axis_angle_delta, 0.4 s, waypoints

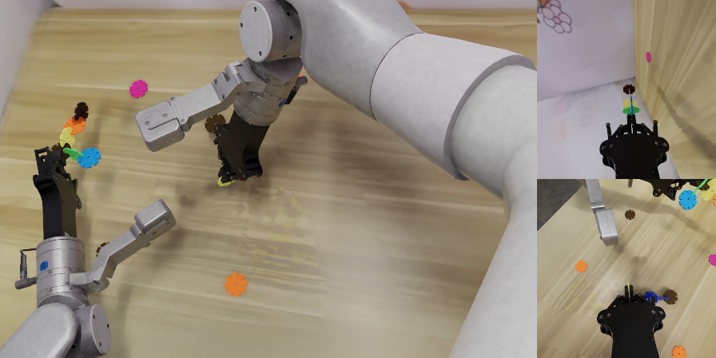R 377 18 52, -33 48 -81, 83 56 0, 1. L 379 251 107, 92 36 -14, -18 10 -98, 1. Camera 142 -219 713, 32 25 -92, 8 -97 -23

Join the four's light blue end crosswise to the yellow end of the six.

right position: 2.9 5.5 3.7; rotation: 0.06 0.24 -0.97 19.8; gripper: 0.0
left position: 0.2 -0.2 0.0; rotation: 0.96 -0.26 -0.04 0.9; gripper: 0.0
